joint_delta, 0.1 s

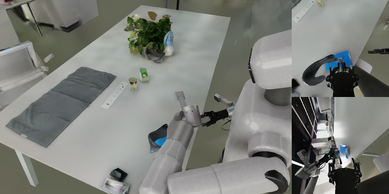R joints -75 69 -11 -128 121 -21 36, 192 -194 90, 81 51 -29, -25 -15 -96, 70. L joints -78 29 93 -122 -123 43 55, 305 -53 126, 27 -40 -87, -83 -55 0, 16. Camera 201 592 926, 29 -68 -68, -92 -39 0

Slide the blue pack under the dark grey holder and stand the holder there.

R500500500500500500500501 L508447505527498490510484
